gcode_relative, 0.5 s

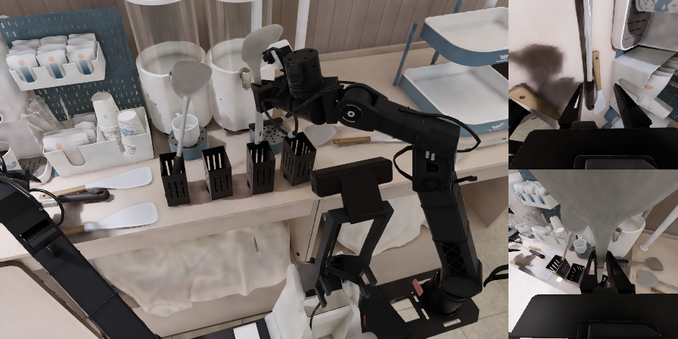R 404 21 340, 91 32 -27, 34 -94 0, 17. L 467 591 78, 57 -8 -82, 81 -13 58, 50. Camera -203 197 769, 65 -18 -74, -26 -96 0

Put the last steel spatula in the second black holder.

T1 G91 G1 X6.2 Y-7.6 Z-23.3 A2.0 B2.3 C0.1 S0.0
T2 G91 G1 X2.3 Y2.0 Z-11.8 A-1.0 B1.1 C0.0 S43.1
